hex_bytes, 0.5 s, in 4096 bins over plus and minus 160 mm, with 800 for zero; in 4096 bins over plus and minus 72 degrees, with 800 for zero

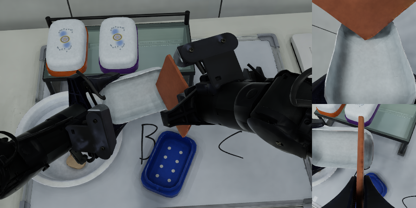R 43 481 304, -39 75 54, 88 13 45, 6. L -74 537 337, 61 36 71, 15 82 -55, 77. Camera 729, -1 85 52, 100 1 0

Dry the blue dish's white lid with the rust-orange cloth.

8105C782689C8047DCFFF7FB8018008027FC7FE569
